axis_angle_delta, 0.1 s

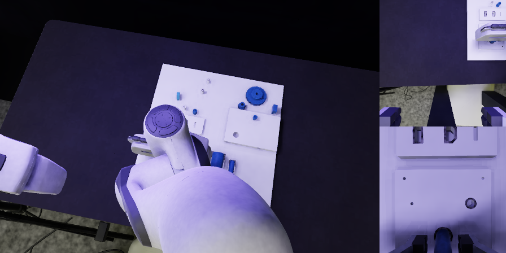R 471 35 42, -1 0 -100, 2 -100 0, 29. L 326 253 314, -1 -1 -100, 1 -100 1, 78. Camera 305 -50 807, 33 7 -94, 22 -98 0

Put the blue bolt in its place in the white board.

right position: 1.3 -2.0 4.3; rotation: 0.42 -0.49 -0.76 0.1; gripper: 3.2
left gripper: 7.8
